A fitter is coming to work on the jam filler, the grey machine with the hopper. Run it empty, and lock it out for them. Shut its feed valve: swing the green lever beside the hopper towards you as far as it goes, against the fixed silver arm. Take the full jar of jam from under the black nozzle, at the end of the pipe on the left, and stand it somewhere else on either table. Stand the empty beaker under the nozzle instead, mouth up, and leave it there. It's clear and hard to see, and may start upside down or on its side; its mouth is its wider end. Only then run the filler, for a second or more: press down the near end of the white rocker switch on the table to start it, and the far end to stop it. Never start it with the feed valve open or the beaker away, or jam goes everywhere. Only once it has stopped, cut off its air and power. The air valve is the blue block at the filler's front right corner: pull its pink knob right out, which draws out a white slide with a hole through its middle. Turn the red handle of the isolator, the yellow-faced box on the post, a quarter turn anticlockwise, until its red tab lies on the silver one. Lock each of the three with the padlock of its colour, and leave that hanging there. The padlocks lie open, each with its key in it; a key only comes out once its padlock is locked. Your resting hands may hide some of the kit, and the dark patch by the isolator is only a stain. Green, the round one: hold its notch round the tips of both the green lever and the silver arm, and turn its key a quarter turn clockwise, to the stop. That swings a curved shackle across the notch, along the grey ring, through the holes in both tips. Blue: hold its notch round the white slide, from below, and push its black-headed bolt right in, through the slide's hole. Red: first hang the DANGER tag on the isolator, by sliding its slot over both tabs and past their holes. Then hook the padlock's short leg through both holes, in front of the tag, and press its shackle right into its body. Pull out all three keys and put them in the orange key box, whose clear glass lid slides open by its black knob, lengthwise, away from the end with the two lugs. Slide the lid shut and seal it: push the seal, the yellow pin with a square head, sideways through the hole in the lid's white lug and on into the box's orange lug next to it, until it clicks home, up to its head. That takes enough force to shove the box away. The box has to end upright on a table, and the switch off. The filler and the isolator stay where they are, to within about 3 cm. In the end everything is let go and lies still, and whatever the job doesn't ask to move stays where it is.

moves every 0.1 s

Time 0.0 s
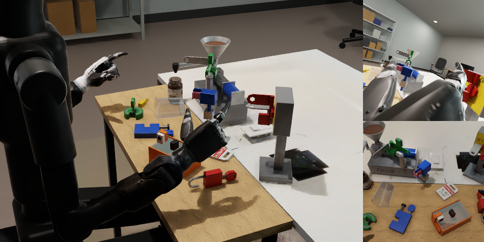C529 R516639515515470594590465475097e437683458 L450647609584473454534462586095e357680573

L507489498502502502495
L515477495505505503494
L522462491510508505500
L528454491512509506500
L530453490515510507500
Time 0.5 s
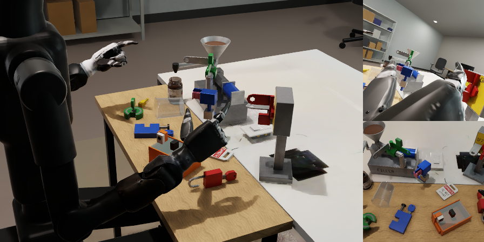C529 R516639515515470594590465475097e437683458 L459636608582488444547458578092e361678587

L531457489516510508500
L531463490516510508500
L531466491516509508500
L532472493516508509500
L532475494516508509500
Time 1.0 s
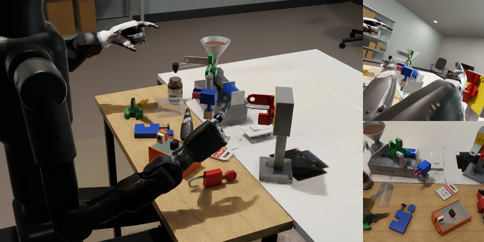C529 R516639515515470594590465475097e437683458 L474622604571518432567453557092e377665615

L532479495515507509500
L532481497515506509500
L531484496516506510500
L530487497516506512500e513392559
L529491500518504513500e519404541
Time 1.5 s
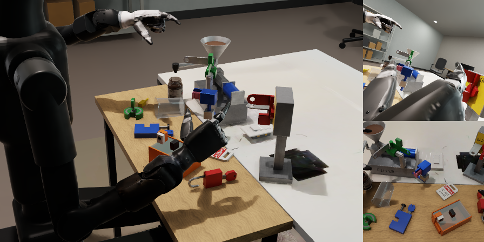C529 R516639515515470594590465475097e437683458 L489618602556547431582457538092e390635638

L527491501519504512500
L527489495516506510500
L527491493515507510500
L526493493515507510500
L525494492515507510500
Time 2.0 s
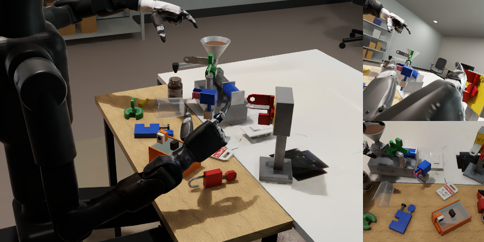C529 R516639515515470594590465475097e437683458 L500618601535574443594471519092e405611641

L522495491515506510500
L521496491514506510500
L519497490514507511500
L518499491514506511500
L516499490514506511500
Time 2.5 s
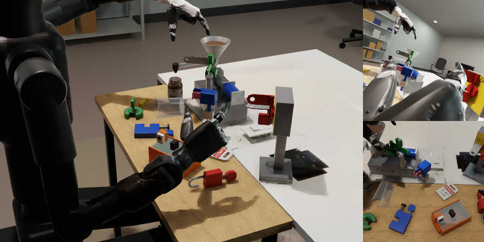C529 R516639515515470594590465475097e437683458 L508620599511591460599490506092e421599636

L515501490514506511500
L514502490514506511500
L513503490514506512500
L511505490514506513500
L510505490514506513500
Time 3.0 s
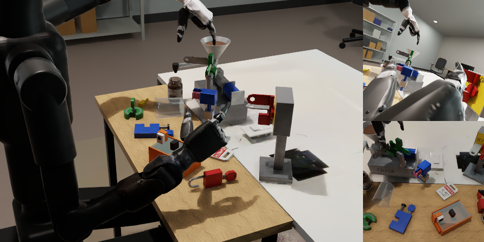C529 R516639515515470594590465475097e437683458 L512623597486597481599514497091e435589626

L509506491512505511500
L507505492510504508500e518482477
L505506494508504507500e514483480
L504503496507503505500
L504503495507502505500
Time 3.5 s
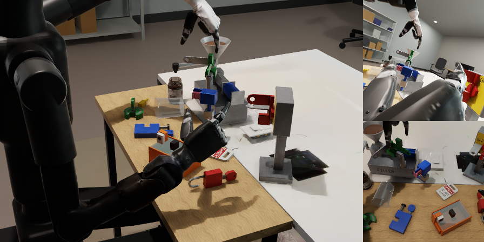C529 R516639515515470594590465475097e437683458 L514626595471596495596529495091e443583616

L503506495507503506500
L503506495506503505500
L503503497504502503500e506491488
L502501498502501501500e502491493
L502498500
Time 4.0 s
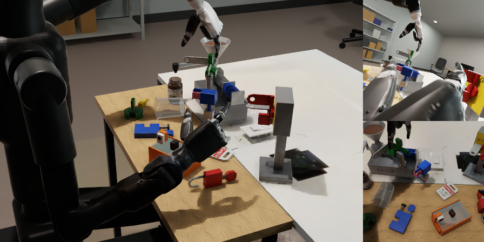C529 R516639515515470594590465475097e437683458 L515628594465594501593535494091e447580612

L502499498
L501500498
L501500498
L501500498
hold
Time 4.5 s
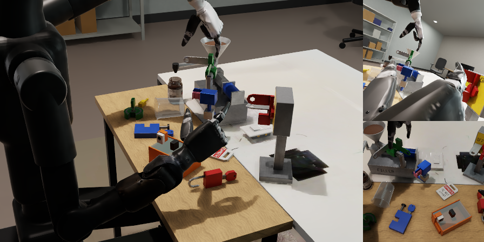C529 R516639515515470594590465475097e437683458 L515628594465594501594535494091e447580611

hold
hold
hold
L500513500
L499527500
L498535500
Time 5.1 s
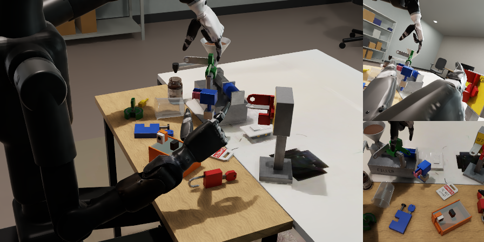C529 R516639515515470594590465475097e437683458 L516633592467594502594533493091e447582612

L497538501
L489526502
L481514503
L473505509e479492521
L468501514e473489525
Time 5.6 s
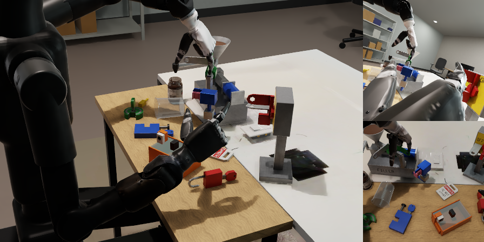C529 R516639515515470594590465475097e437683458 L508642592466594502594534492091e442585618

L466500521
L469499527
L476500531
L483501530
L488502526501499500500
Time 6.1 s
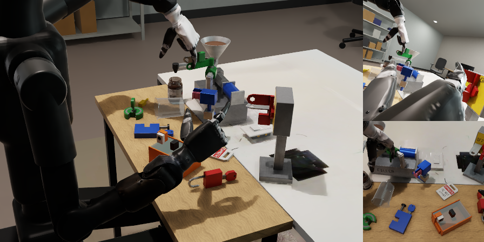C529 R516639515515470594590465475097e437683458 L496641603466594502594534492091e431583628

L493502523
L496502520
L497502518
L498502516
L499502514
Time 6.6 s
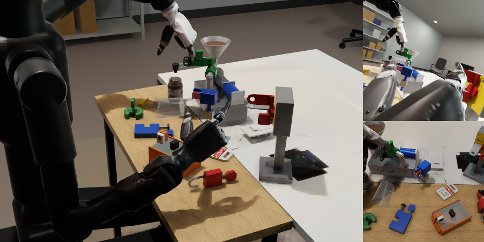C529 R516639515515470594590465475097e437683458 L495641609466594502594534492091e427583630

L500501513
L500502513
L500502513
L500501513
L500501510
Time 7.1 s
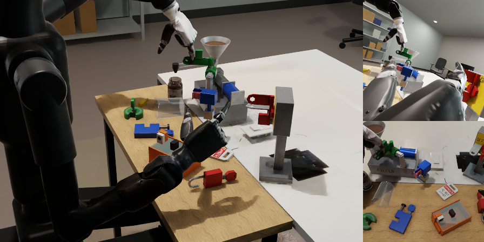C529 R516639515515470594590465475097e437683458 L495641612466594502594534492091e427584630

L500501508
L499502506
L499502506
L499501506
L499501505
L499501504
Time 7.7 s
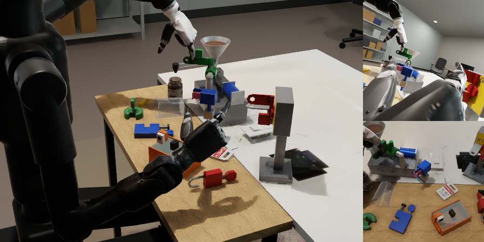C529 R516639515515470594590465475097e437683458 L495641613466594503594534493091e427584631

L499501502
L500501502
hold
hold
L499500489
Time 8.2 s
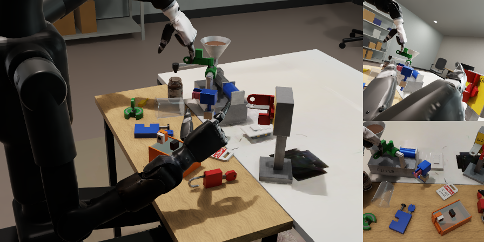C529 R516639515515470594590465475097e437683458 L495641613466594503594534493091e427584631

L499498477
L499489480
L500479488
L501468493498501499500
L502461494
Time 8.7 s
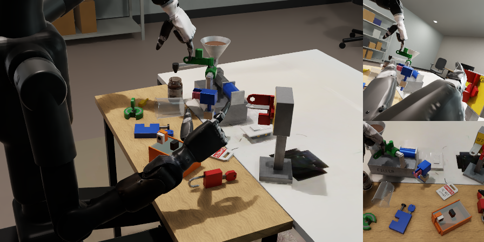C529 R516639515515470594590465475097e437683458 L494635609464593502593536494091e426581630

L501472497497499495493
L500485498496497493493
L496497503493494491500
L494504508490492490500
L493510517488489490500
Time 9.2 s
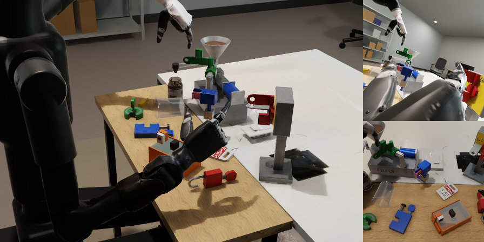C529 R516639515515470594590465475097e437683458 L494630613480597490598520502084e418581634

L494514522488488490500
L494517526487488491500
L495519529487488492500
L496514519492492495500
L496515518492492496500
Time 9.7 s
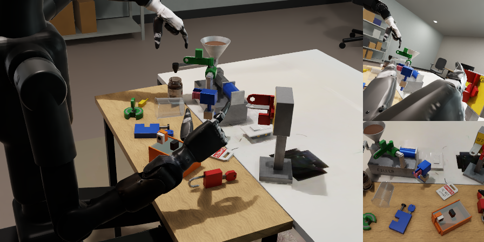C529 R516639515515470594590465475097e437683458 L492637626498596472598508519084e406590641

L498516520489490493500e484513506
L498513517492492495500
L493518520492491497500
L496519520489489493500
L496517514492492496500
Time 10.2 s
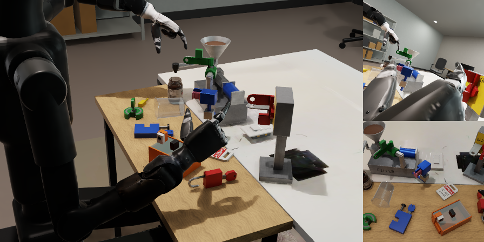C529 R516639515515470594590465475097e437683458 L491644636514590459594501535084e399596643

L492520516492491497500
L493521517489489494500
L494516511492492496500
L491520512492491497500
L492521514490489494500
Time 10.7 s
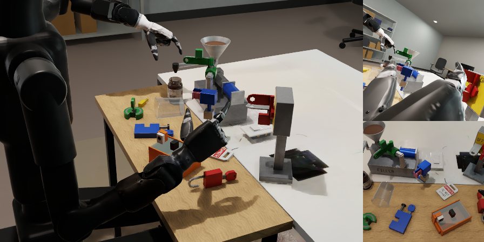C529 R516639515515470594590465475097e437683458 L489653644530582451587498550084e394603644

L493524511491490496500
L494526506492492498500
L502523494495496498500
L507522486497499499500
L509519482
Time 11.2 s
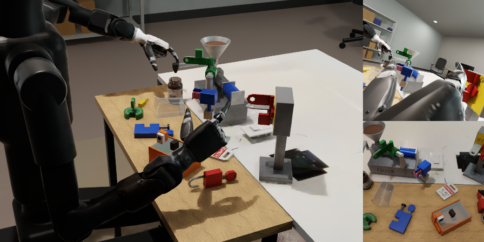C529 R516639515515470594590465475097e437683458 L487664646537578449581499559084e392610644

L509515484
L508511487
L507509490
L506507491
L506506492
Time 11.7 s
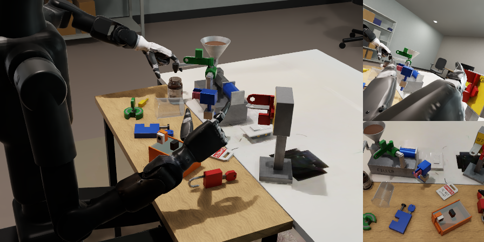C529 R516639515515470594590465475097e437683458 L490669642537577448581500558084e395613643

L505506493
L505506493e508499499
L506505493e508498499
L505502493
L507495494
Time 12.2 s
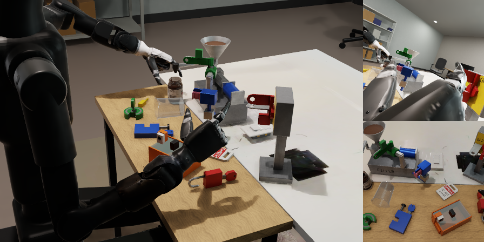C529 R516639515515470594590465475097e437683458 L490674641536578449581501559084e397614643

L505495495
L505495495
L505496495
L505495496
L504497496
L502498498
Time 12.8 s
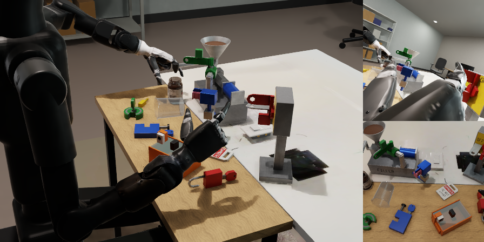C529 R516639515515470594590465475097e437683458 L491673641537577448581501559084e397614643

hold
hold
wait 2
L503506495
L507511492
L507513491
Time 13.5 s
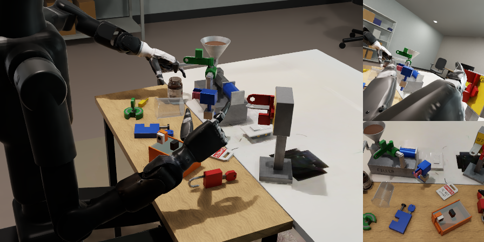C529 R516639515515470594590465475097e437683458 L493673638538576447582500558084e399616642

L504512493
L502511496
L501511497
L500508499
L500508500
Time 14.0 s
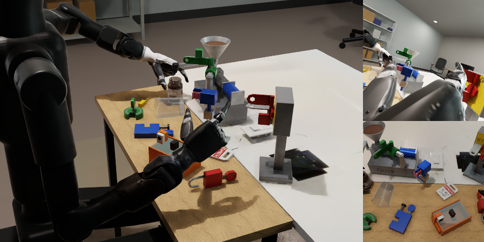C529 R516639515515470594590465475097e437683458 L495676635538576447582500558084e402618641

L500509500e506498499
L501510498e507498499
L501508497
L503501498500500500460
L501500500500499500460
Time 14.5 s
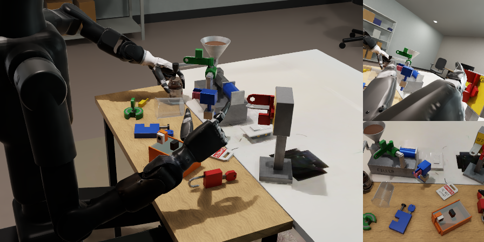C529 R516639515515470594590465475097e437683458 L495680635537577447581501558055e404618641

L500500501500499500460
L500500501501500500460
L499500502501500500460
L500500501500499500460
hold
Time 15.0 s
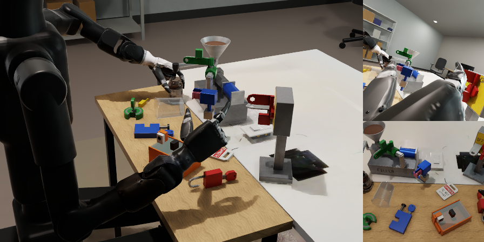C529 R516639515515470594590465475097e437683458 L495680635537577448581501559053e404618641

hold
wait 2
L500496506
L501492511
L505493522
L509494532501501499490
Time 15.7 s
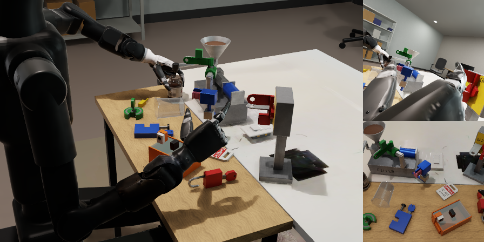C529 R516639515515470594590465475097e437683458 L495680640536577447581503559053e404618641

L511494536501497498490
L511494536500494498490
L509495521499496499490
L509494521500492499490
L510493527500487498490
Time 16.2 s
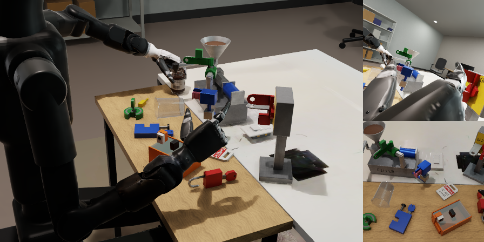C529 R516639515515470594590465475097e437683458 L498679655542577452573502568053e408619639

L509494522500490498490
L508494520500491498490
L508494520500491499490
L509493518500492499490
L508493512500494498490
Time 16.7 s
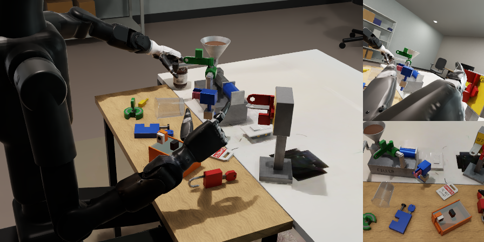C529 R516639515515470594590465475097e437683458 L500679666549578460561502579053e412621638

L506495509500495498490
L505497508500496499490
L505498509500496499490
L505497505
L504499501
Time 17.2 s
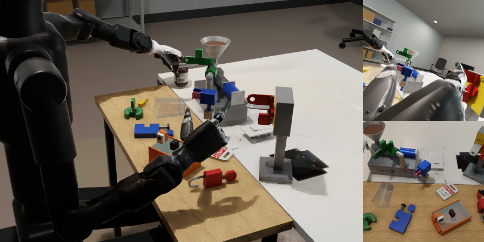C529 R516639515515470594590465475097e437683458 L501679670552578464556501583053e414622637

L503502499
L502504499
L501505498
L501503499500501499536
L501501499500501499536
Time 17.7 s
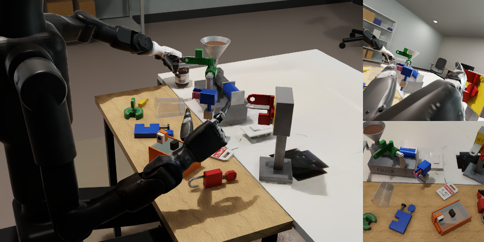C529 R516639515515470594590465475097e437683458 L502680671553577464556500583065e415623636

L501500499500500500524
L500501498500500500505
hold
hold
hold
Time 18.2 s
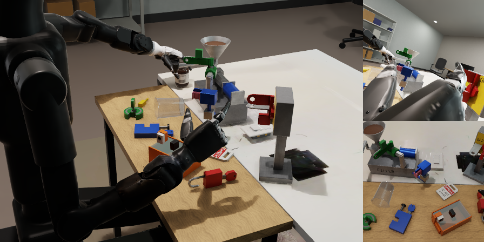C529 R516639515515470594590465475097e437683458 L502680670553577464556500583078e414623636

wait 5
L495488504
L490476509
L485469513
L485467513
L488476502503503499513
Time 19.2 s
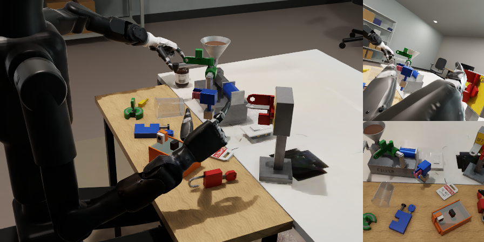C529 R516639515515470594590465475097e437683458 L497671673552577464557500582081e407616640

L490484494506505498513
L490487484510507497506
L489487476513510497500
L488486474514511498500
L488488474514512498500
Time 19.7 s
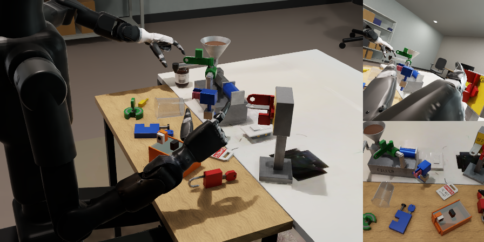C529 R516639515515470594590465475097e437683458 L493663662552581472569480570088e398610643

L490489474514512498500
L490490475514512499500
L490491476514512499500
L491489477514512499500
L491490477513513499500
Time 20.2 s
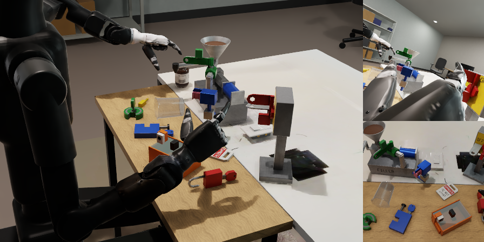C529 R516639515515470594590465475097e437683458 L488659649548586482581464546088e392605644

L492489478513513499500
L492491479513513500500e496484500
L493492479513513501500e498484500
L494491480514513501500
L495490480514513500500
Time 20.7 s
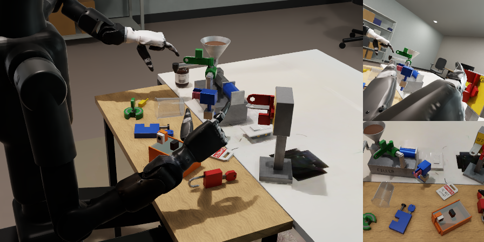C529 R516639515515470594590465475097e437683458 L485656638545589492589457515088e390599644

L494493481513513501500
L494495482512513502500
L494495483512514502500
L495495482512514502500
L496497483512514503500
